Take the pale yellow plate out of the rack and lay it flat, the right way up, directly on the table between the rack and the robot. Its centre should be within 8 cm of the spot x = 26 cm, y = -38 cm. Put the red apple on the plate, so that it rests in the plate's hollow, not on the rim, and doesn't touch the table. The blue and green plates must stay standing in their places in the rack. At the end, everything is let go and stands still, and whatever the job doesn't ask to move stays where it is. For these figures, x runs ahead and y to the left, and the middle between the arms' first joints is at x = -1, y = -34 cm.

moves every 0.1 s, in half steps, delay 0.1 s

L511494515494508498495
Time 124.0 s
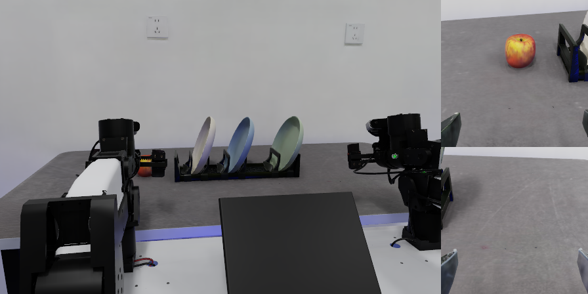C513 R596556470496525597600494505086 L447554447488523597599503511086

L522488528490518495495
L536464545491528493490
L545440558495536494492
L533450543500526496500
L533456543496526496492
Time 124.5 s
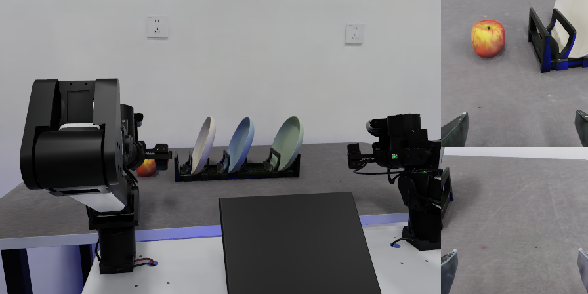C513 R596556470496525597600494505086 L454553455508537593600497493074

L540458552488532495493
L531462541494524496500
L535468539494526496492
L540464550489532493492
L531466539494526496500
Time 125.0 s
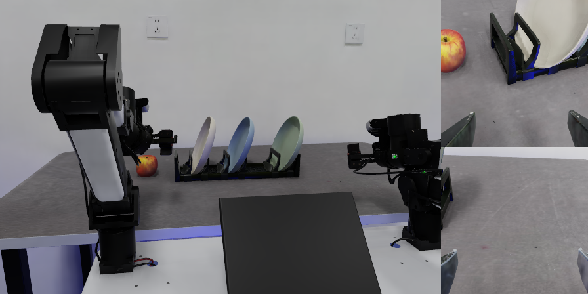C513 R596556470496525597600494505086 L460549464525545586597491476063

L535470537492526495492
L542468550485532493493
L533468539492526495500
L535472535490528495492
L538470543487530493492
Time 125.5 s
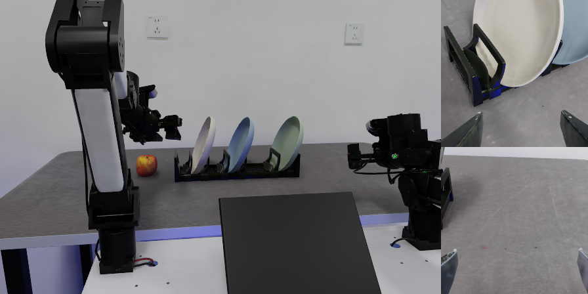C513 R596556470496525597600494505086 L468544474546552572589481457051

L533472537491526493500
L530476527492522495492
L528476528492522495493
L526476528494522496500
L522480522494518496500
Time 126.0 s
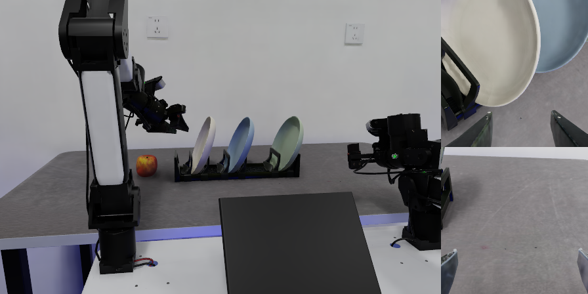C513 R596556470496525597600494505086 L474541482559555558579472445040

L519482518496514498500
L517484515498512498500
L515484515498512498500
L515484515498512496500
L515484515498512496500
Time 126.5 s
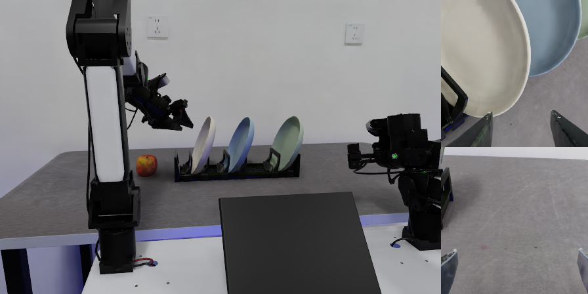C513 R596556470496524597600494505086 L477539485565557551574468441040

L515484515498512496500
L513484511500508498500
L509486507502506498500
L506488504
L503490506
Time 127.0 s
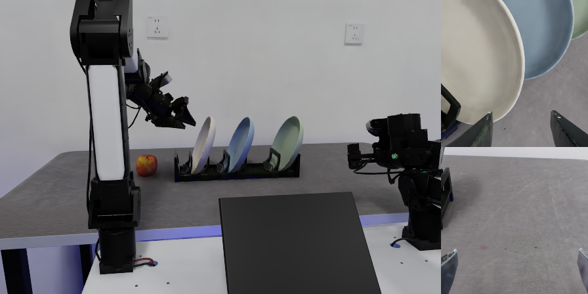C513 R596556470496524597600494505086 L478538487567557547572466439040

L503490506
L503488506
L504492504
L502496502
hold
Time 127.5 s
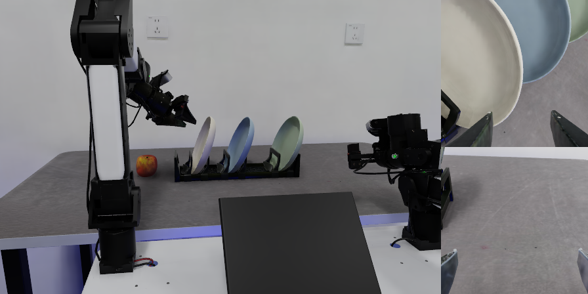C513 R596556470496524597600494505086 L478537487568556547571466438040

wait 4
L515508511
L530516523
L539526533500498498494
L537526537502496498494
L531522533
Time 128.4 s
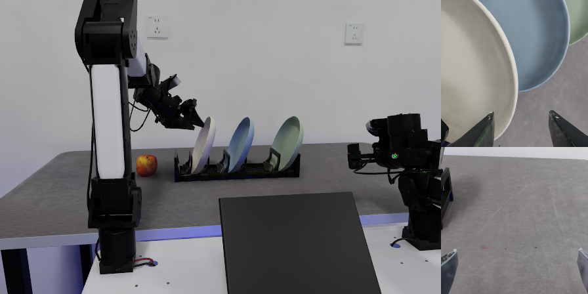C513 R596556470496524597600494505086 L486541492570555546569466436035

L514514519
L511514515
L513516515
L515518515
L511514515
